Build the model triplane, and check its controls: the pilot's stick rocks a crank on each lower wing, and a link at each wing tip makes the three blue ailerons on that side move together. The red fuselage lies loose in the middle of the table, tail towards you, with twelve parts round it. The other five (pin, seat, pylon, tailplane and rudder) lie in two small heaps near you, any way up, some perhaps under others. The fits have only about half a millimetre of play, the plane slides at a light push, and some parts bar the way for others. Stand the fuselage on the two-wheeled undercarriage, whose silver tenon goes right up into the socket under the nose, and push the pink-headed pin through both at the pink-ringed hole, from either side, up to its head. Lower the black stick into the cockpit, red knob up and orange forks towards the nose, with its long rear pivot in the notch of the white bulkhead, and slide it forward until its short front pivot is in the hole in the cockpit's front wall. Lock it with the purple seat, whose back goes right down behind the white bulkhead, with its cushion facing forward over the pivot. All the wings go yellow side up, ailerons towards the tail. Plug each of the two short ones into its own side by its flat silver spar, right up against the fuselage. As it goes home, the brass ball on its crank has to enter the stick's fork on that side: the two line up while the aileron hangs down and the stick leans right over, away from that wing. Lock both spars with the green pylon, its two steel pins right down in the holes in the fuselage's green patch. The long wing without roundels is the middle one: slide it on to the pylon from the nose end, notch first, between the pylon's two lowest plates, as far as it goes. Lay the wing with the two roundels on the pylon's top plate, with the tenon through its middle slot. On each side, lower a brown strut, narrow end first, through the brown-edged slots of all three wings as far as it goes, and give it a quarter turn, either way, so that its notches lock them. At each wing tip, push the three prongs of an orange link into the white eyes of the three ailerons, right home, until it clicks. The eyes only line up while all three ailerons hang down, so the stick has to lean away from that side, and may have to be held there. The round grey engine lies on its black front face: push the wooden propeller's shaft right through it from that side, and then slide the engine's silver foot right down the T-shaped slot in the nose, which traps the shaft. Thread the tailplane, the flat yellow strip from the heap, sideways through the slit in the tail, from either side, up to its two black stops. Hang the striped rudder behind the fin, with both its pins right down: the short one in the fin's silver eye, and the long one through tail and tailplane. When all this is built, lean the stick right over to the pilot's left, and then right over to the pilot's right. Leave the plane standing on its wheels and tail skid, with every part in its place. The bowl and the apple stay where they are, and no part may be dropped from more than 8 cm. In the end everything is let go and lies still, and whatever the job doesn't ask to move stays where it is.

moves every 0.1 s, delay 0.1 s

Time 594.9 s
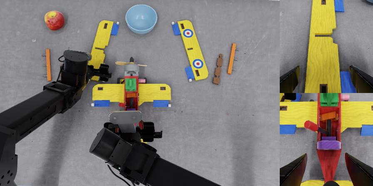C571 R494668285498576564600501502057 L459685342513567573598500483070

L500497508504500500500
L500495507504499500500
L500495506504499499500
L500495506503499499500
L500495505503499500500
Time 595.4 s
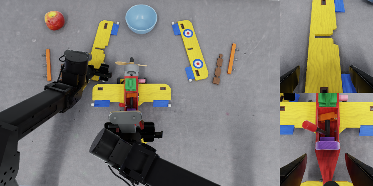C571 R495668285499576565600501501057 L459686343514566574598500482070

L499495504503499500500
L500495504503499500500
L500496504
L499498502
hold
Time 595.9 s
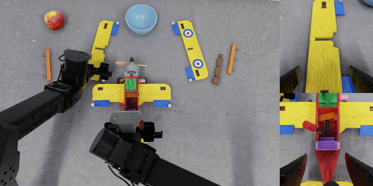C571 R495668285499576565600501501057 L459685344513565575598500482070

hold
hold
hold
R500506506 L501505506
R499512511 L503511512
R499515514 L503513514
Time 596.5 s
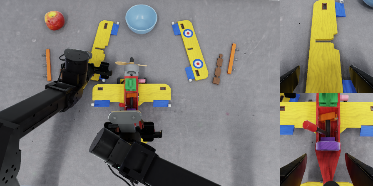C571 R494670287499576565600500501057 L460687346513564575598500483070

R499516513499500499500 L502511514
R498513510 L501508513
R498511509 L501507511
R498505506 L500503507
R498502502 L500501503
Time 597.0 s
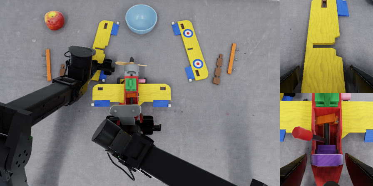C571 R495675292501576565600499500057 L461691351513564576599501483070

R498501500500499501475 L499501501499500499473
R499501500499499501475 L500501500499500499473
R499501500499499501486 L500501500499500500484
R499502499499499501489 L500501500500500500489
R499501499499499501489 L500501499500500500489
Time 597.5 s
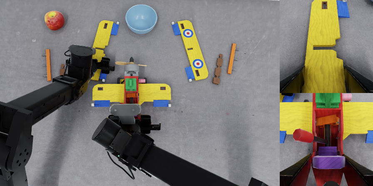C571 R495675292501576565600499500044 L460691352513564576599501483054

R499501500499499501489 L500501499500500499489
L495498497
L490496494
L487490493
L488485494
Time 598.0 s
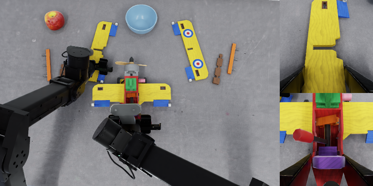C571 R495675292500576565600500500044 L457690349513565575599499484054

L494488498
L497489499
L498489498
L497486498
L497487499
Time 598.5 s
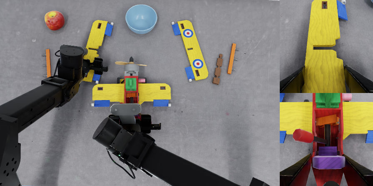C571 R495675292500576565600500500044 L455684348513564575599499484054

L497490499
L498492499
L498491499
L498490499
L498492500
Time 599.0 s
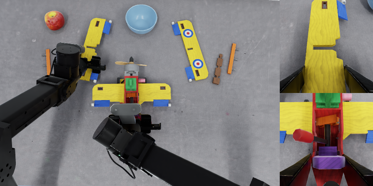C571 R495675292500576565600500500044 L454681348513565575599499484054

L499496501
L500498501
L500497501
L500497501
L500497501
L500497501
L500498501
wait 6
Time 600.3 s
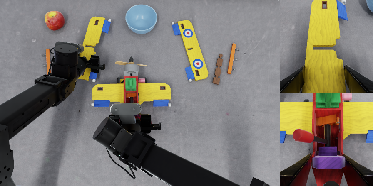C571 R495675292500576565600500500044 L454680348513564576599500483054

hold
L502492499500502500490
L503484497500504500490
L505478496501506501490
L506476496501507501490
L508473494500510501490
L510470492500512502490
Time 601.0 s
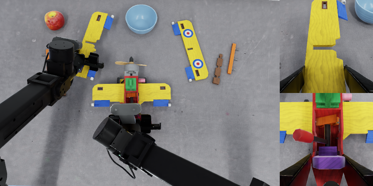C571 R495675292500576565600500500044 L456670346520563575597501474054

L514464489501516502490
L517460487501520503490
L522460483501527503490
L525462479502531504490
L529471475502535504490
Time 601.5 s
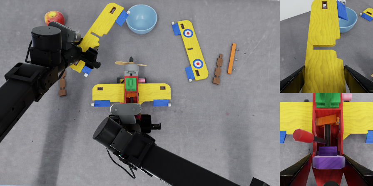C571 R495675292500576565600500500044 L464649341543560568582506443054

L531477473502537505490
L531490472502539505490
L531500471503539505490
L530516472502537504490
L529525473502535503490
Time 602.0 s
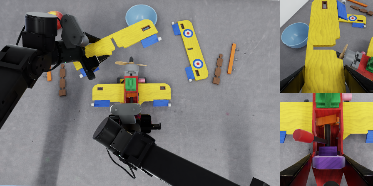C571 R495675292500576565600500500044 L478644331569561538536516408054

L524531477501529502490
L519532480501524502490
L513525487501515500490
L509519491500509499490
L506512494499506499490
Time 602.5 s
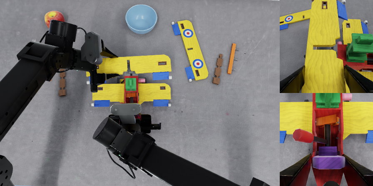C571 R495675292500576565600500500044 L484658325575564517506520402054

L505510495499505499490
L505506494498503498490
L505503495498502498490
L504502495498502498490
L504501494497502498490
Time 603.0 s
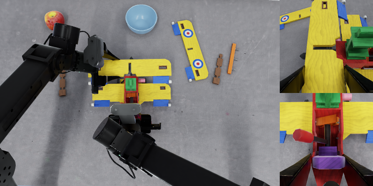C571 R495675292500576565600500500044 L485661325575564516503521402054

L503501494497502498490
L503501494497502499490
L503501494497501499490
L502500496
L502499497
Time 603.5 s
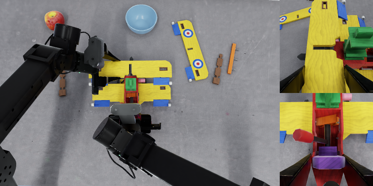C571 R495675292500576565600500501044 L486661324576563514502520402054

L501500498
hold
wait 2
L500503500
L500505501
L500506502
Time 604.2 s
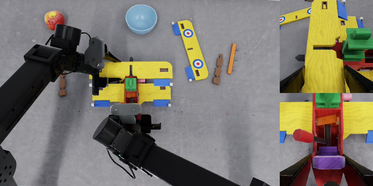C571 R495675292500576565600500501044 L486662324576563513502518402054

L500507502
L500505502
L500502502
hold
hold
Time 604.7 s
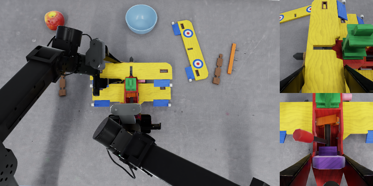C571 R495675292500576565600500501044 L486663324576563513502519402054

hold
hold
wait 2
L500501498
L500502495
L500501494
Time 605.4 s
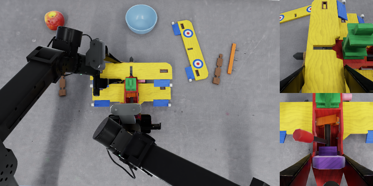C571 R495675292500576565600500501044 L486664323576563513502518402054

L500500494
L501500496
L501500497
L501500498
L500500498499500500490
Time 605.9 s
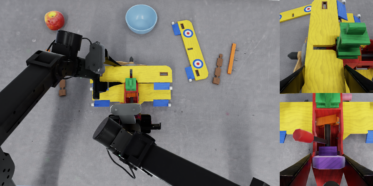C571 R495675292500576565600500501044 L486664321577563513502519402054

L500500498
L500500497
L500500496
L501500496
L501500498
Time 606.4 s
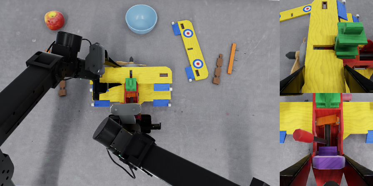C571 R495675292500576565600500501044 L486665320577563513502518402054

hold
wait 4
L500500496
L500501494
L501502492
L501502491
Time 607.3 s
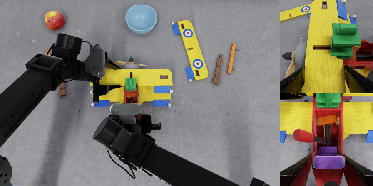C571 R495675292500576565600500501044 L486665318577563513502518402054

L500502490
L500502490
L500502494
L500501496
L500501495
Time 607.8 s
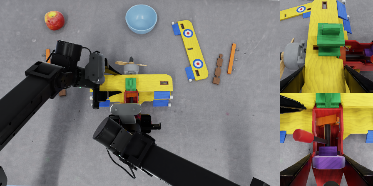C571 R495675292500576565600500501044 L486665314577563512502518402054

L500501495
L501502496
L500502496
L500501497
hold
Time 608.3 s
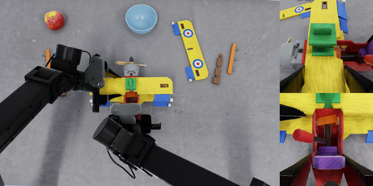C571 R495675292500576565600500501044 L486666312577562513502518402054

L500501499
L500500500
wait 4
L500500500500500500514
R501499501 L500500500500500500514
L500500500500500500510
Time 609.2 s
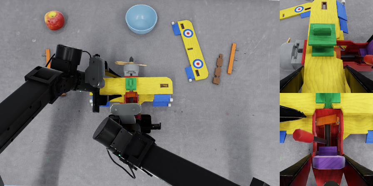C571 R495675292500576565600500501044 L486666312577563513502518402065

hold
R500499501501500500514 L492494500
R501499501501500500514 L484489499
R504497503503501498510 L475485493500497498500
R508493508506503496500 L471484487500495496500
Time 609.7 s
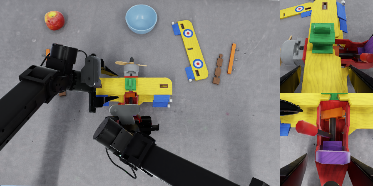C571 R492677290495579561600504503056 L481662311577562514504517402067

R509493508506503496500 L480490490500496497500
R508489502504503496500 L481494487499495496500
R505486496503502498500 L476495481498492494500
R503485492 L472493480498490493500
R504482494 L473491481499489492500
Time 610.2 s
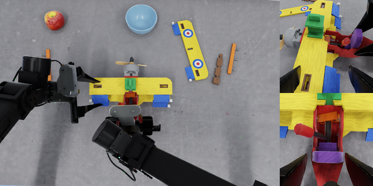C571 R494673289498577564600501502057 L469658302580556522516515402067

R507480496 L472492480499489492500
R507477497 L471492479498488492500
R506484498 L482494487499493494500
R508483503501500499513 L483495487499493494500
R511478507501500499513 L476494482499491493500
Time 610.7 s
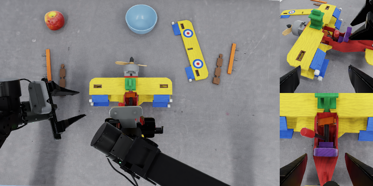C571 R495666287498577564600500502062 L458655293581548533532510406067

R512472509501500499507 L471492478498489492500
R508482506 L483495486499493495500
R510483507 L483495485498493495500
R514478511500499499500 L476494480498491494500
R517470515 L472493476498490492500
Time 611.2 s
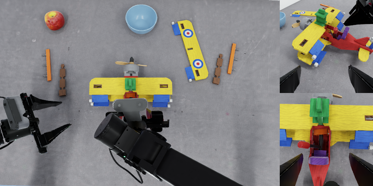C571 R500656291498577564600500503069 L446652285580541545548503412067

R511479510 L484496483499494495500
R513482511500498499500 L495498492
R517479515499497499500 L500499498
R522471520
R523474522501498499500
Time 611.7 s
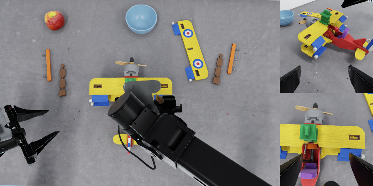C571 R507645299497577564600501504069 L442651281579538548552499415067

R524481523500497498500
R525484524500496499500
R526488525501496499500
R526492526501496499500
R525494528501496500500
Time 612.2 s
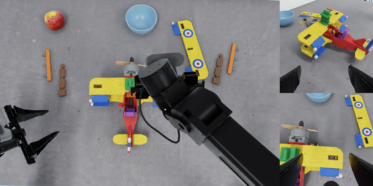C571 R519640311495577563600499508069 L442651281579538548552500415067

R515495518
R514501518
R518505523501497500500
R526506529501497500500
R516504519
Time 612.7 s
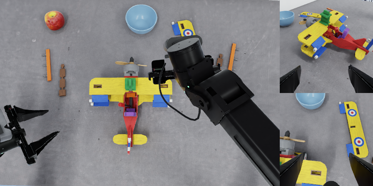C571 R530641322493577563599500511069 L442651281579538548552500415067

R513508517501497500500
R516512521501497500500
R524516526501498500500
R514510517
R510513515501497500500
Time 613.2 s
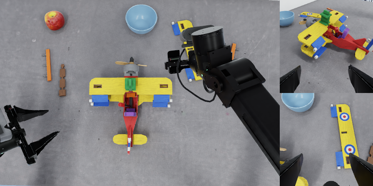C571 R538647330492578563599500514069 L442651281579538548552500415067

R512519518501497500500
R519525522501498500500
R513515515
R509515514502498500500
R510522516502497500500
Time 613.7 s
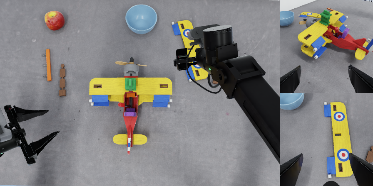C571 R543655337489577563598500517069 L442651281579538548552500415067

R515531518
R511519512
R507517512
R508522514502498501500
R511530514
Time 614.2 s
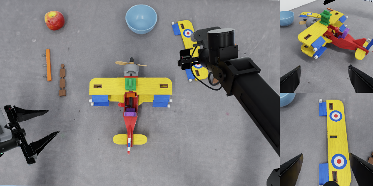C571 R549668343488577562598500519069 L442651281579538548552500415067

R509521510
R505514510
R504513509502498501500
R505515507
R505513506
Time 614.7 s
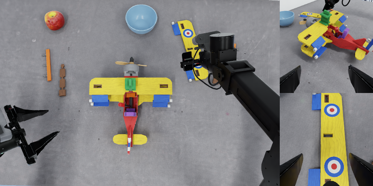C571 R553678346488577562598500520069 L442651281579538548552500415067

R503509506
R502507505
R503507504
R503507504
R503507504
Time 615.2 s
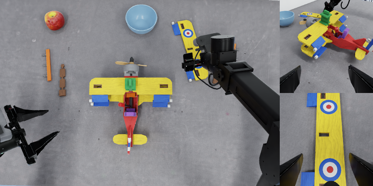C571 R554682348487577562598500520069 L442651281579538548552500415067

R503507503
R502504502
R501502501
R500501501
hold
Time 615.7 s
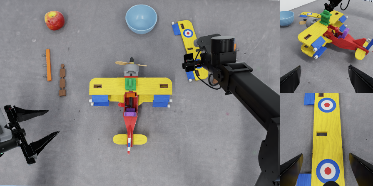C571 R555684348487577563598500520069 L442651281579538548552500415067

R499507506
R498513511
R497515513
R497513513
R497509512
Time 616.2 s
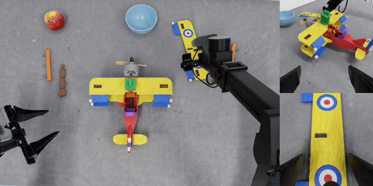C571 R554689352487577562598500520069 L442651281579538548552500415067

R497508510
R498504507
R498502503
R499502500500499500473
R499502500500499500473
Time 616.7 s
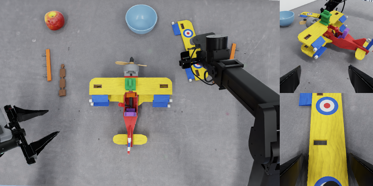C571 R553691355487577563598500521058 L442651281579538548552500415067

R500502500500499500485
R500502500499500500489
R500502500499500500489
R500502499499500500489
R500493499
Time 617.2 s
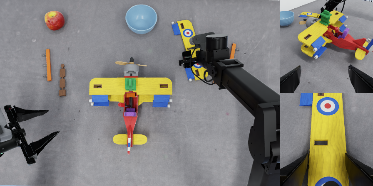C571 R553691355486576563598500521054 L442651281579538548552500415067

R500484499
R501473498
R500462499
R500468502
R500482503
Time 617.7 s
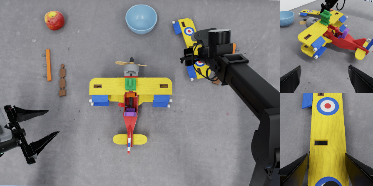C571 R553682354487578562598500521054 L442651281579538548552500415067

R500493501
R500494501
R500494502
R500493502
R500494502
R500494502
R500495502
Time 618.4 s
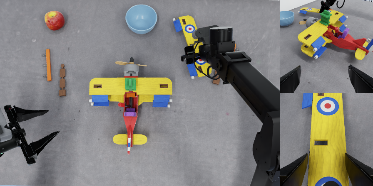C571 R553682354487578561598500521054 L442651281579538548552500415067

R500497502
hold
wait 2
R496488496501497500490
R491478493501494499490
R486466488501490499490
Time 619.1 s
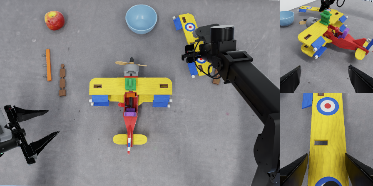C571 R552676354485576563597500524054 L442651281579538548552500415067

R482463484500487498490
R478459480500484498490
R476457478500483498490
R472459474500480498490
R470462472500478497490
